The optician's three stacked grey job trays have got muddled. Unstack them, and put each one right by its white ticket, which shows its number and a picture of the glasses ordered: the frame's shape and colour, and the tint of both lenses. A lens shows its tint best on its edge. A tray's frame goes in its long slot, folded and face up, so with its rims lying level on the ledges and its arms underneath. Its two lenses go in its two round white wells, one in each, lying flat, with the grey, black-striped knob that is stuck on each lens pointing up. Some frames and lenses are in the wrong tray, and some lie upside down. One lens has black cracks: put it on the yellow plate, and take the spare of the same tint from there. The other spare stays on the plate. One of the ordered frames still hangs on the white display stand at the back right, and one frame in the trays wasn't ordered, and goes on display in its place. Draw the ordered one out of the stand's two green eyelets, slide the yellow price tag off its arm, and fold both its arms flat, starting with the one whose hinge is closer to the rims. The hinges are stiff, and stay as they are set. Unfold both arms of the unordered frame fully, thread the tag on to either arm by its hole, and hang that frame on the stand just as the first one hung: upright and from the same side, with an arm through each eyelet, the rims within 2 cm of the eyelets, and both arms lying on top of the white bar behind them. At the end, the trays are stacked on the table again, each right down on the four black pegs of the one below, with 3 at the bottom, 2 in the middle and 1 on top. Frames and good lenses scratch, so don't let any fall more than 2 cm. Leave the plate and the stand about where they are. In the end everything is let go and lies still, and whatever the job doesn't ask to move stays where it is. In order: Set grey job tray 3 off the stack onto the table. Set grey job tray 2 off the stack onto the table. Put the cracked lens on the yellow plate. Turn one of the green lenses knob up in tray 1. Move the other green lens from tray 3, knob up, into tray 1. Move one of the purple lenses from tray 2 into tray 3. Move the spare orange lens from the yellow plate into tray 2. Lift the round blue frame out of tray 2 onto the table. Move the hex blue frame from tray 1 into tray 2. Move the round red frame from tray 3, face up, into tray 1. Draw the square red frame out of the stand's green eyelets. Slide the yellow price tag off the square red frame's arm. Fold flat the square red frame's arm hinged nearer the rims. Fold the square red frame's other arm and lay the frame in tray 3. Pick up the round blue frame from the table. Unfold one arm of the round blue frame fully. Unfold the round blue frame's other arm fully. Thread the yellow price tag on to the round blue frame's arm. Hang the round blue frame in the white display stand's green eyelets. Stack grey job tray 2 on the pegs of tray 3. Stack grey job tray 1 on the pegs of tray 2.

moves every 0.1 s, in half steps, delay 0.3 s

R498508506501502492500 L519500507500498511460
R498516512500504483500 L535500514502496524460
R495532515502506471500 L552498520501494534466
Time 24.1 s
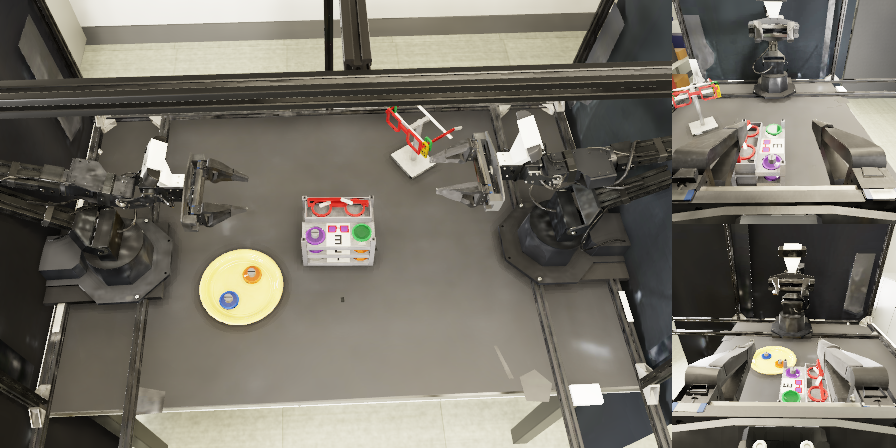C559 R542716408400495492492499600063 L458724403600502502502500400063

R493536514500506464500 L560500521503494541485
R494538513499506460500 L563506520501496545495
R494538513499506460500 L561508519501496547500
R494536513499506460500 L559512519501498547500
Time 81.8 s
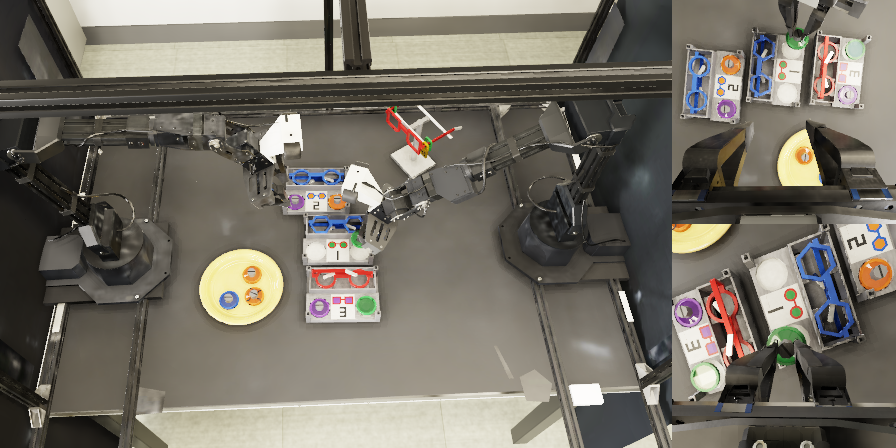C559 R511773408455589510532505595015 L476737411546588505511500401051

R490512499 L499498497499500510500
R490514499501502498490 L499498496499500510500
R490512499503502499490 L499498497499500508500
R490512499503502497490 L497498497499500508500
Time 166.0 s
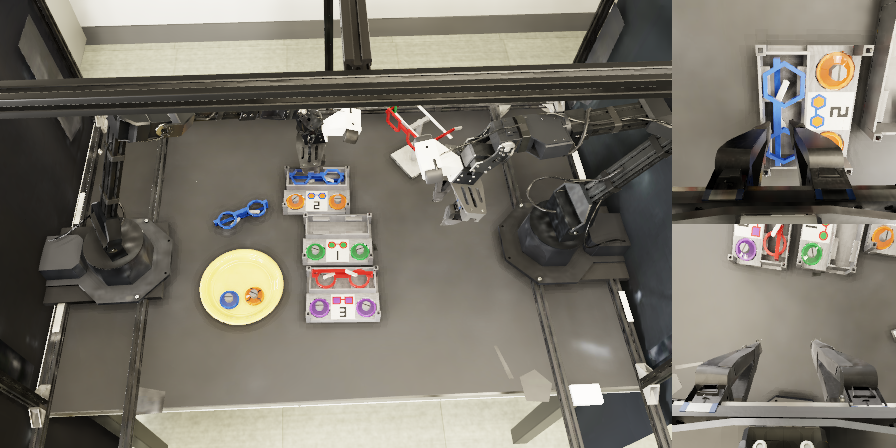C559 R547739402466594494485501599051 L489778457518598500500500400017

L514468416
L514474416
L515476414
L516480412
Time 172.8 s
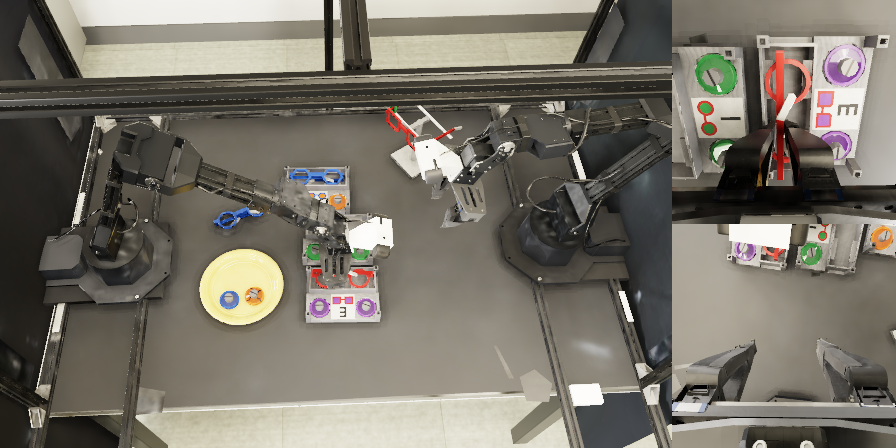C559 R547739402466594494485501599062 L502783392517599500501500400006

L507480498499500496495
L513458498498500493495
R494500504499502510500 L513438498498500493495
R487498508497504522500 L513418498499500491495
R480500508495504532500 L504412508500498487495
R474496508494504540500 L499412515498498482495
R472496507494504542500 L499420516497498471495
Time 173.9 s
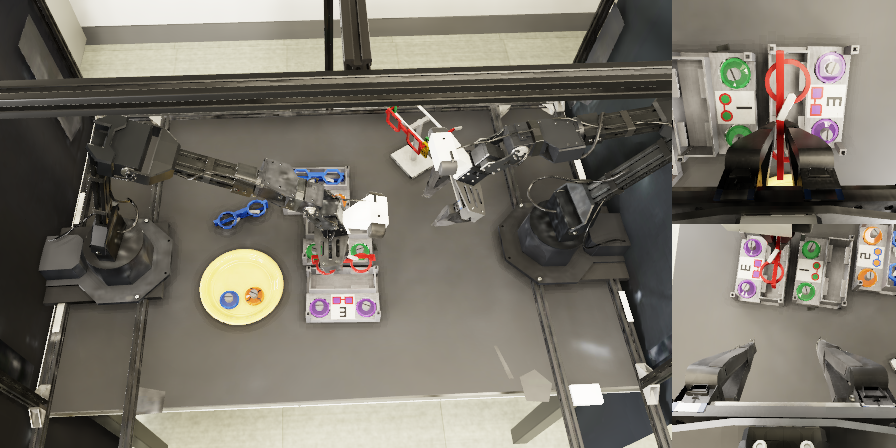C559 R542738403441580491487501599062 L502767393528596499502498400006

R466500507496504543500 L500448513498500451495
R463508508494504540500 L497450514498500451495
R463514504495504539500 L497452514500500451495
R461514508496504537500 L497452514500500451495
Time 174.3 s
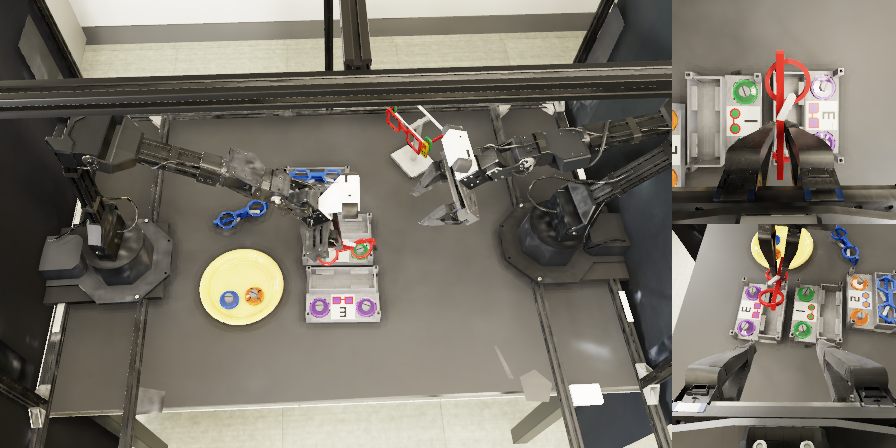C559 R536737404421561490488501599062 L502758395553585497501496400006

R464510506498504537500 L497454514499498453495
R464508506498504535500 L495458515499498453495
R466508507497504533500 L495460515499498453495
R466510507497504533500 L496462518501496454495
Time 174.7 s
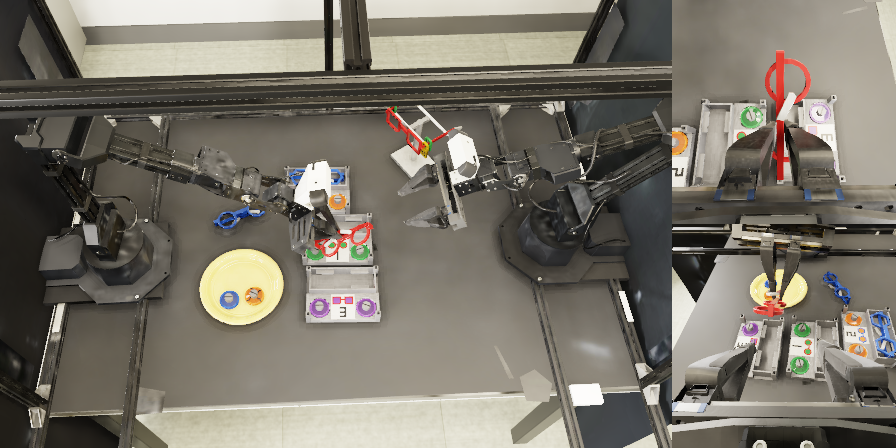C559 R529738404409539490489501599062 L501750397575566497500495400006

R466510507497504533500 L496466518501496454495
R468510506498504531500 L494476517501496456495
R470512507498504531500 L493484519503496456495
R466504505497502533500 L493486519503496456495
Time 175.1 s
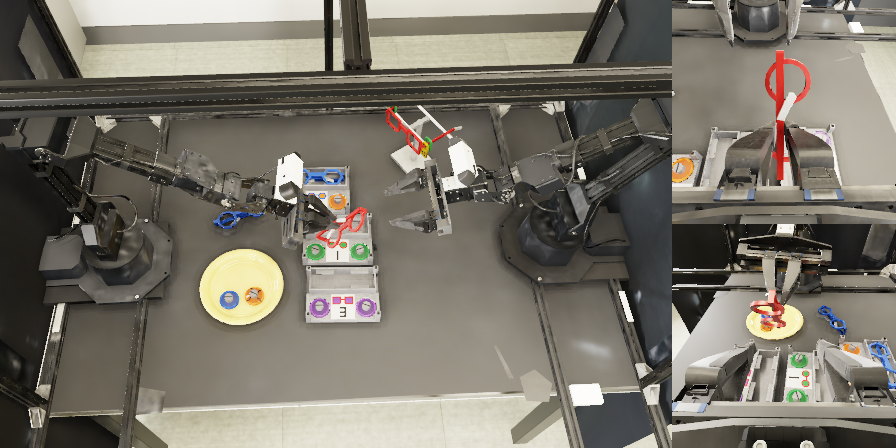C559 R523738405402518491491500600062 L500743399591542498500495400006

R462496506498502535500 L493488519504494457495
R460496505498502531500 L493490519506494460495
R463494504497502527500 L492494518506494466495
R469492504497502520500 L492500516505494474495
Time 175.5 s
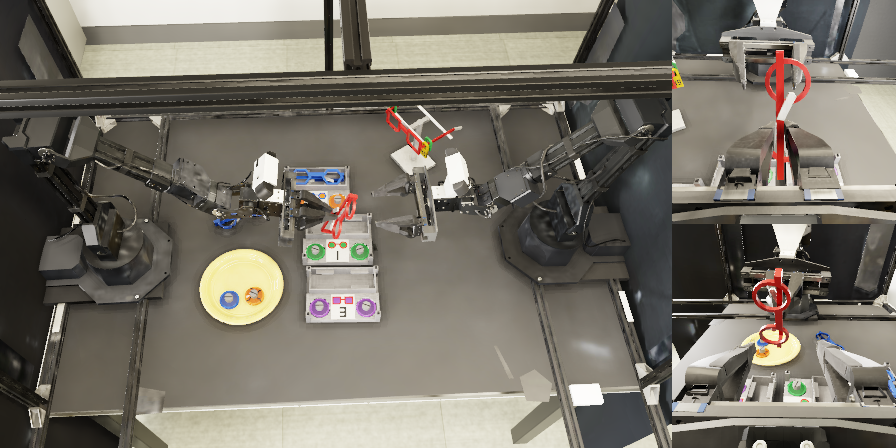C559 R516740405400499493493499600062 L499739402599515501501496400006

R475492504498502512500 L495504515502494482495
R478492503499502508500 L497506509503496486495
R480490502 L495508509504496489495
R482490502 L495508509503496491495
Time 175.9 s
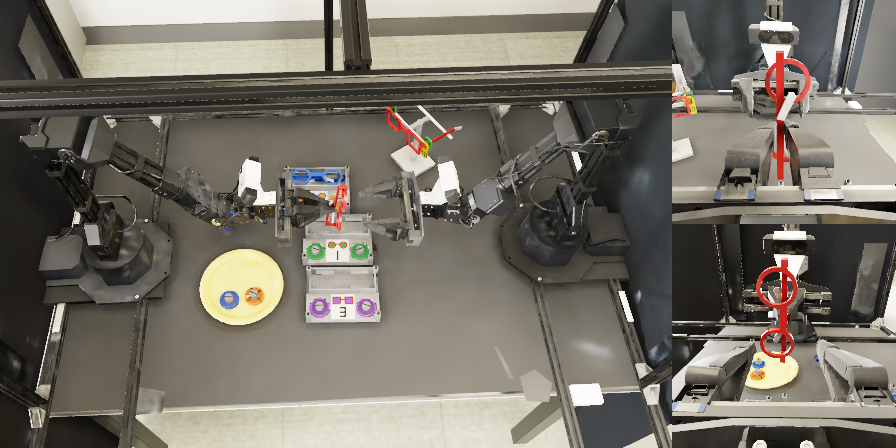C559 R510740406401486494494499600062 L498737404600494504504498400006

R485490501 L497508509503498492495
R487492502 L497508508
R487492502 L498510506
R491492501 L499510504
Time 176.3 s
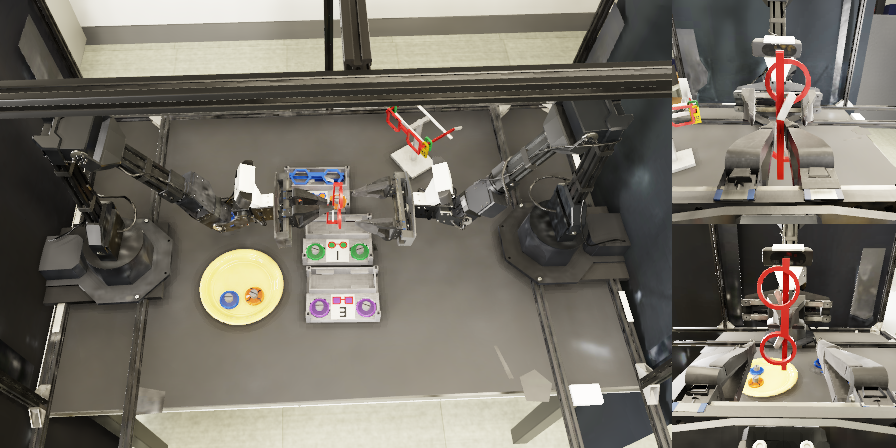C559 R507740406402483495495499600062 L497736405599486505505498400006

R495494502 L501510504
R497494503 L499512504
R499494502 L499508502
R499494502
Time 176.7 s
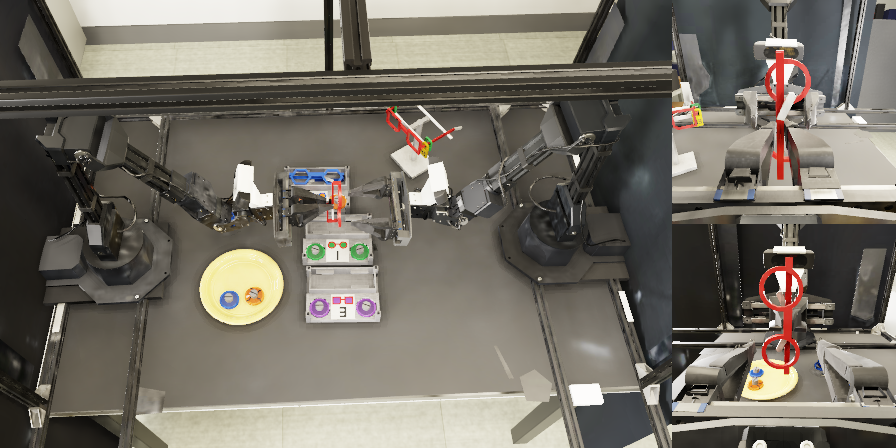C559 R505739406402483495495499600062 L497736406599484505505499400006

R499494502
R499494502
R499492502
R500494500
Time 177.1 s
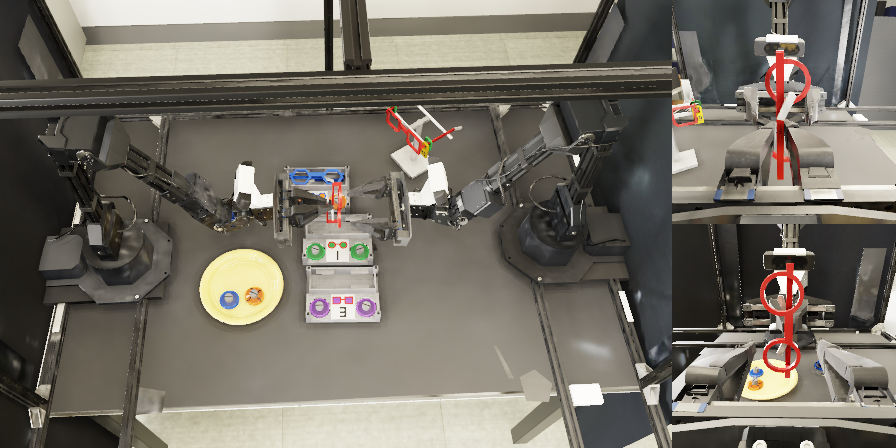C559 R505740406402483495495499600062 L497737406599485505505499400006

R500494500
hold
R500496500
hold
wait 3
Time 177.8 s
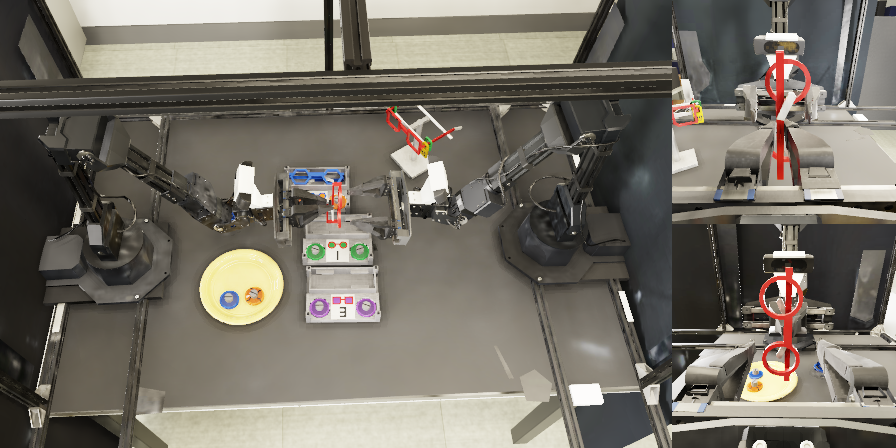C559 R505739406402483495495499600062 L497737406599485505505499400006

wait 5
R494498500
R485494499
R482492498
R479494499
R482498498
R485502499
R485506499
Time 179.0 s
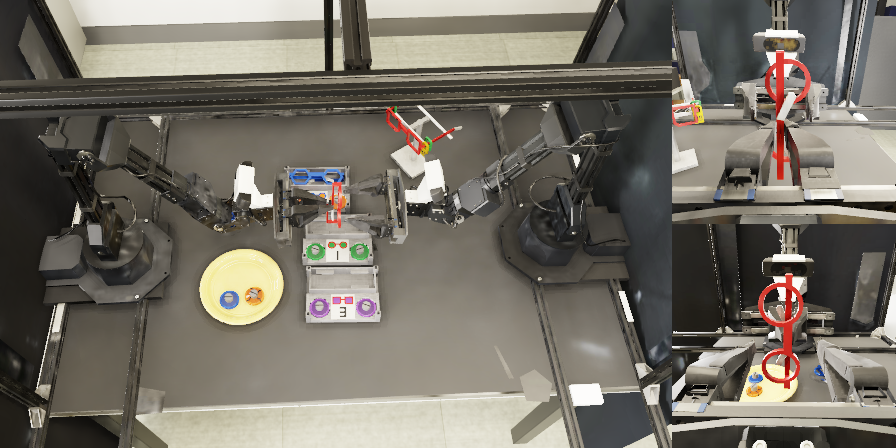C559 R503737406402482495495499600062 L497737406599485505505499400006

R484506499
R485506499
R491506501
R495506502
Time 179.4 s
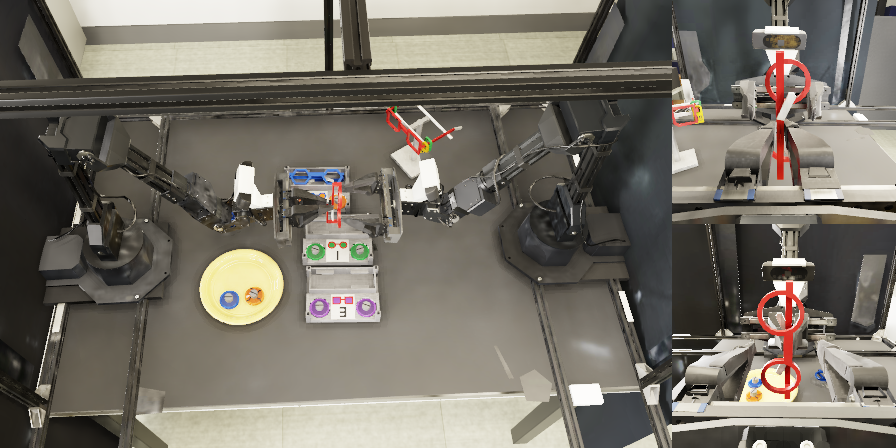C559 R500736406402482495495500600062 L497737406599485505505499400006

R496506501
R497508501
R498508499
R498506499
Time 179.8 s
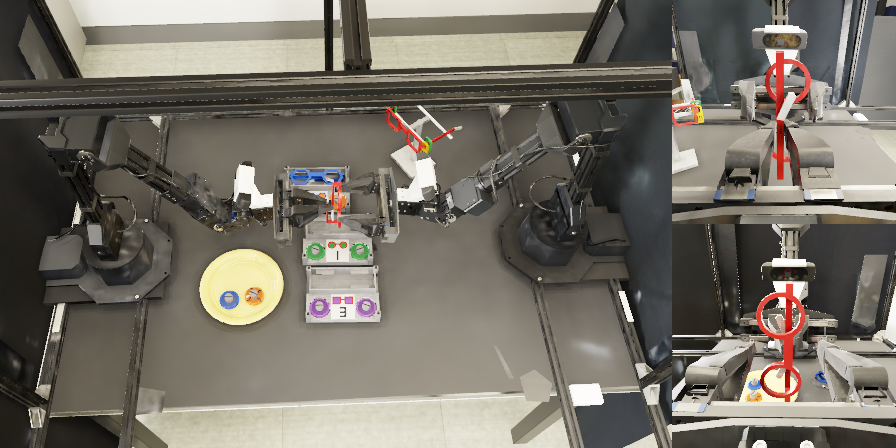C559 R499736406402482495495500600062 L497737406599485505505499400006

hold
hold
hold
hold
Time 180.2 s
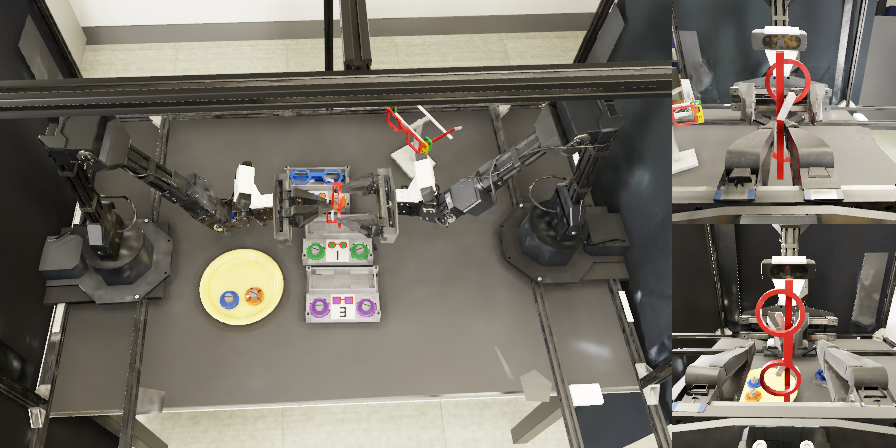C559 R499736406402483495495499600062 L497737406599485505505499400006

R500498500499500502460
R499498502499500502460
R501498498499500502460
R500498500500500500471
R500500500500500500484
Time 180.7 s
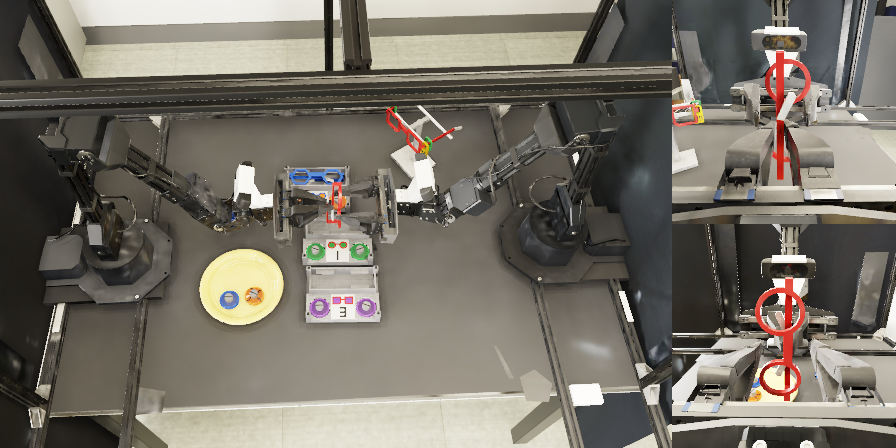C559 R499737406402482495495499600039 L497737406599485505505499400006

R501500498500500500493
R501502498500500500493
R501500498500500500493
hold
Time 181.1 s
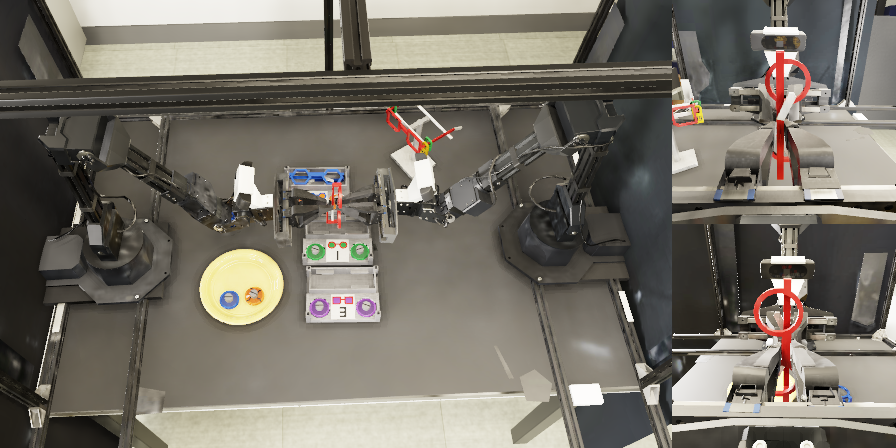C559 R499737406402482495495499600007 L497737406599485505505499400006

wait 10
L500500500500500500514
L500502500500500500512
L500500500500500500508
hold
hold
hold
R516502501 L484496499
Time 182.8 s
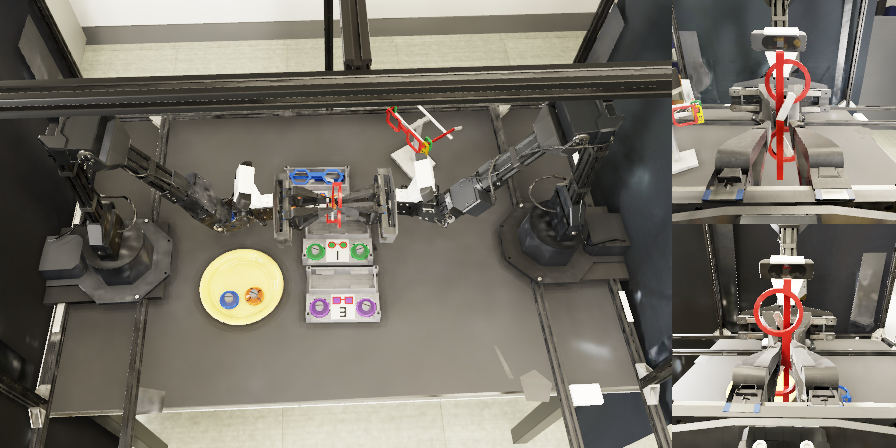C559 R499737406402482496496499600007 L497737406599485505505499400017

R535504504499500496493 L467488497
R530506511501502485493 L455488497499500510500
R520512515502502475493 L453486496500502519500
R503514522503504467493 L453488496499502527500
R491508526504504463493 L455490497497502533500
R486512529505506461493 L458486498499500534500
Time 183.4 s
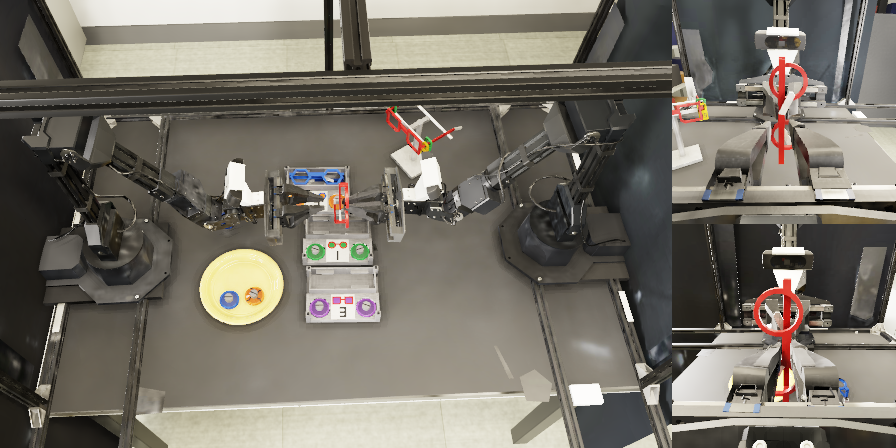C559 R503737406401487495495499600007 L492736406599489506506499400017

R486516529504506459493 L462482499498500531500
R488520528504504459493 L463488498499502534500
R488522528504504459493 L462492499498502535500
R488524528502506458493 L461494501498500535500
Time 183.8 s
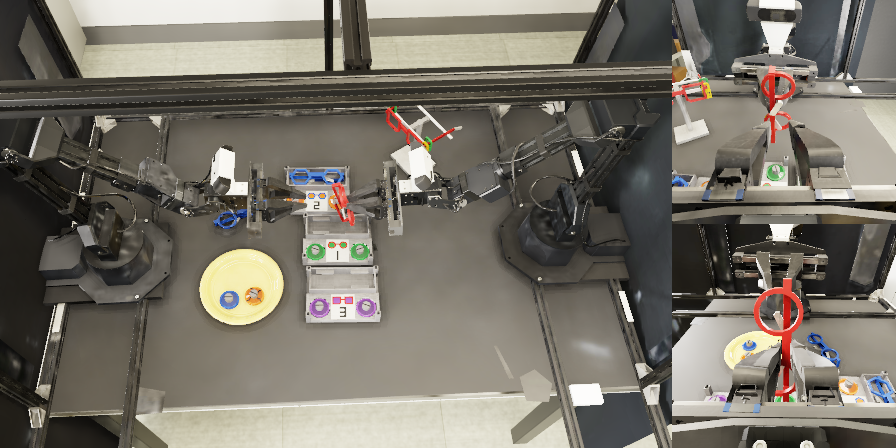C559 R502741409401512497497498600007 L484733406600508505505498400017

R489530526503506456493 L460496501498500537500
R489530526503506456493 L460498501499500540500
R487528525502504458493 L460500501498500542500
R489530526500504458493 L461504501499500544500
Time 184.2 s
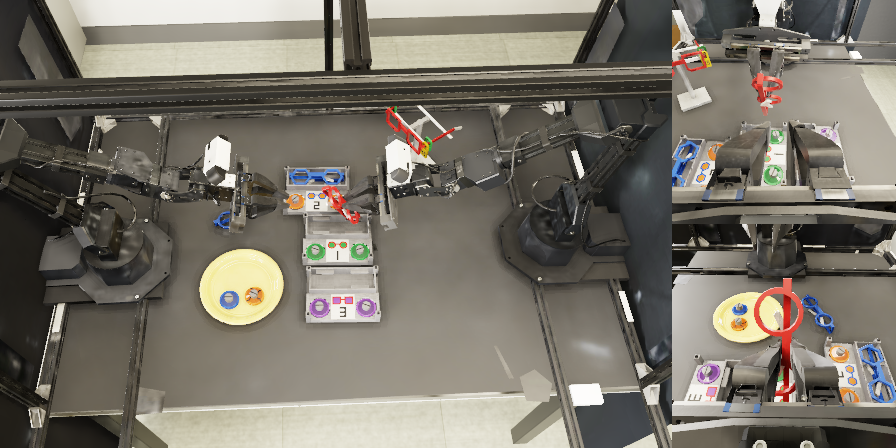C559 R501747413408538499497496600007 L476733405595530504504498400017

R489530526500506458493 L463504498501500547500
R490530524500506458493 L466508499499500546500
R490532524502506458493 L469514498499500546500
R491532526500504458493 L471514498498500548500
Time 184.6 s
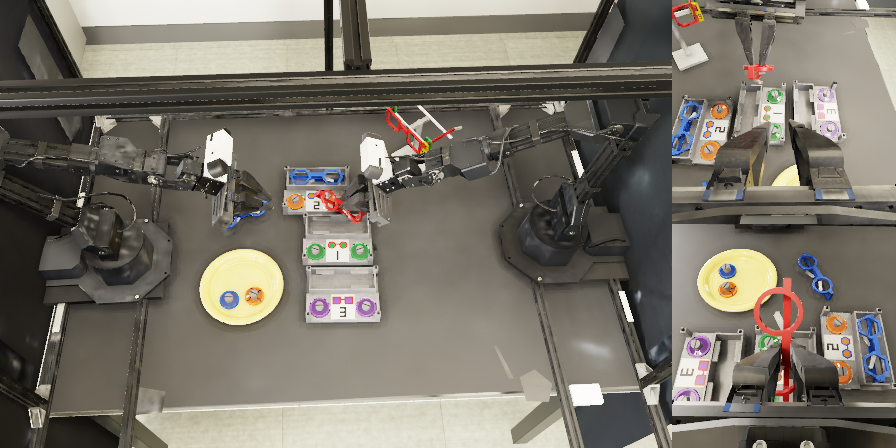C559 R500753416421562501497495600007 L468735404584555502504498400017

R491534525500504458493 L471510498500500549500
R491532525500506458493 L472508496500502549500
R492534523500504458493 L474508495499502546500
R490532522499504460493 L478506497498500542500
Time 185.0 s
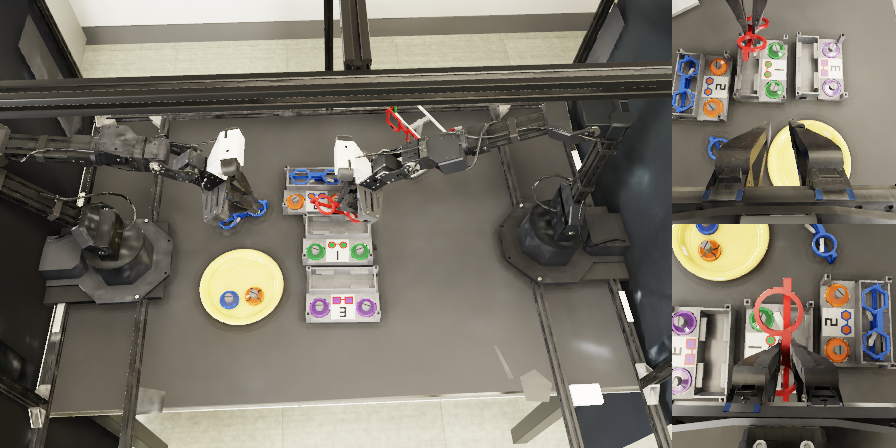C559 R500760419441581502497495600007 L461738404564577502505499400017

R491534525499506460493 L480504495499500538500
R495534521500504464493 L491498497501502522500
R499532516499504472493 L499496497501502509500
R499528515501502479493 L508492496
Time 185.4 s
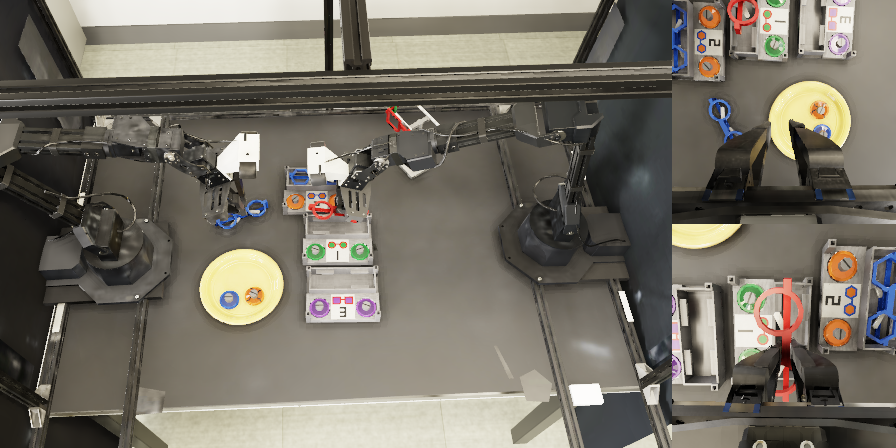C559 R499768422466594503497496600007 L455741404540592501505499400017

R497518514501502485493 L508494496
R494514511501502492493 L508494496
R490508511 L508494496
R488508511 L505496498
